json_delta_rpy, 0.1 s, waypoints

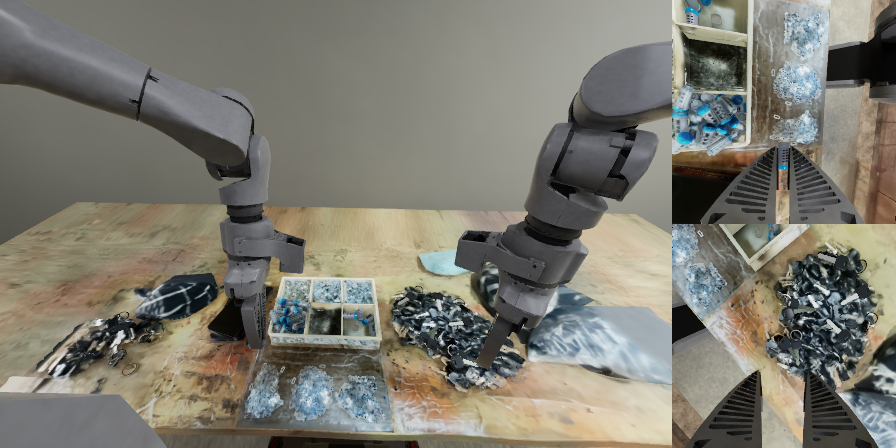R 59 -241 116, -1 0 -100, 78 -62 -1, 58. L 86 175 88, -28 0 -96, -96 -2 28, 13. Base. Camera -225 23 552, 84 1 -54, 1 -100 0

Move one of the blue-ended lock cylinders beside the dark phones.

{"right": {"position": {"x": 5.8, "y": 1.9, "z": 4.1}, "rotation": {"roll": 0.0, "pitch": -0.7, "yaw": 0.2}}, "left": {"position": {"x": -11.4, "y": 30.2, "z": -0.2}, "rotation": {"roll": 0.4, "pitch": -0.6, "yaw": 0.1}, "grip": 0.07}, "base": {"forward": -0.6, "left": 0.8, "turn_left": 0.0}}
